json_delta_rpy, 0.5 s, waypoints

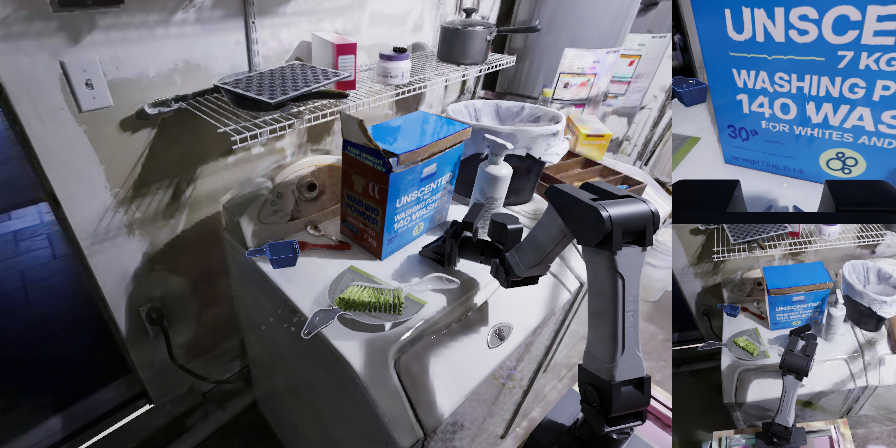R 467 -100 11, 94 33 -12, 33 -94 0, 16. Camera 17 535 610, 65 -50 -57, -61 -79 1

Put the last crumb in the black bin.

{"arm": {"position": {"x": 32.7, "y": 8.0, "z": -2.2}, "rotation": {"roll": -0.2, "pitch": -0.3, "yaw": -0.4}, "grip": 0.23}}
